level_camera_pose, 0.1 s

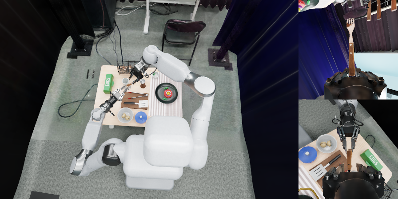R -119 1006 521, -46 88 -13, -71 -27 65, 34. L -153 1031 493, 70 -22 67, -71 -27 65, 16. Camera 1351, 1 94 35, 100 -1 0
R470751380454588487429473565034 L462758373570478567429473565016

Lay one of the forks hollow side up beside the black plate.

R469753380455588488429472565034 L462758373570478567429473565000
